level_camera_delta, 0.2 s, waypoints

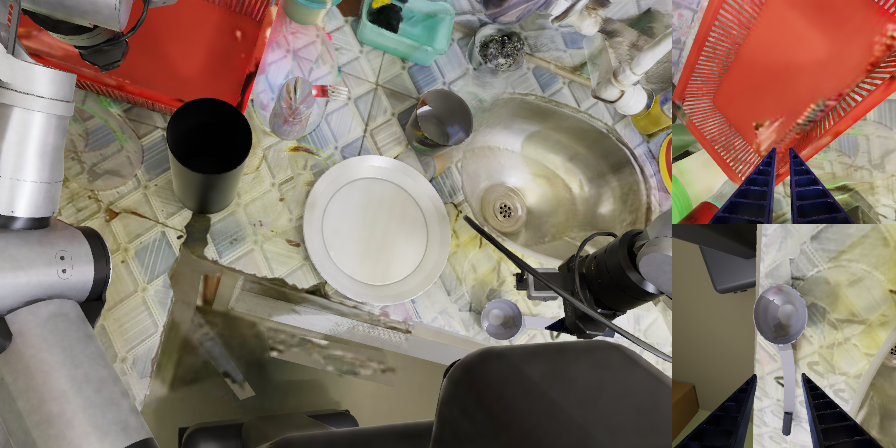R 552 750 86, -3 98 -19, 10 20 98, 46. L -145 675 433, 1 91 42, 45 38 -81, 15. Camera 842, 25 93 26, 97 -26 0

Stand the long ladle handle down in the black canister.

R500500500500500500498 L500502499500500500501
